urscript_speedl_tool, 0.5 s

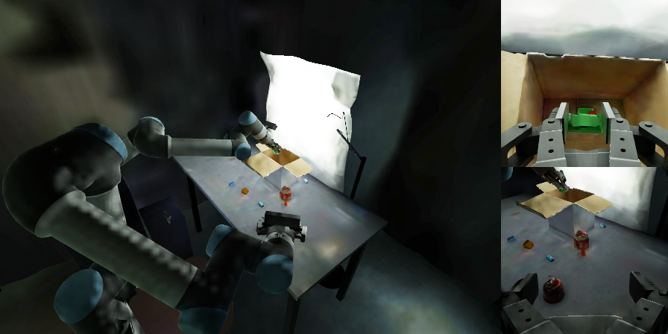R 101 581 537, 19 41 89, 98 0 -20, 85. L 137 677 1158, 55 78 28, 58 -12 -80, 30. Camera 873, 0 57 82, 100 0 0

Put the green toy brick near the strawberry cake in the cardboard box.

speedl(in_tool([0.000, 0.000, 0.000, 0.00, 0.00, 0.00]), a=5) # right
rq_move(0) # right
speedl(in_tool([-0.014, -0.001, 0.143, 0.00, 0.00, 0.00]), a=5) # left
rq_move(255) # left
